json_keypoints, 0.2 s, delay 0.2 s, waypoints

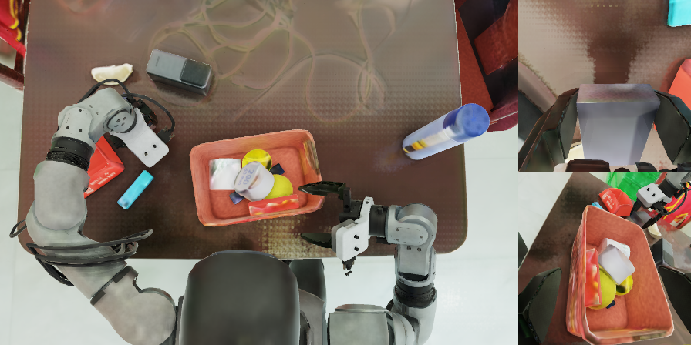R 163 -83 167, 9 91 -41, 88 12 46, 82. L 313 233 59, 0 -2 -100, -69 72 -1, 56. Camera 144 4 849, 12 -1 -99, 3 -100 1
{"right": {"points": [152.9, -192.6, 215.9, 118.7, -89.6, 143.8, 208.2, -77.2, 190.8]}, "left": {"points": [313.1, 235.2, 179.2, 286.5, 260.5, 58.7, 339.5, 205.3, 59.7]}}

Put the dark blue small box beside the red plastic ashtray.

{"right": {"points": [211.6, -133.0, 226.2, 144.8, -76.1, 129.9, 199.5, -10.1, 184.7]}, "left": {"points": [315.6, 236.5, 130.9, 289.2, 268.5, 13.1, 340.0, 221.4, 9.3]}}
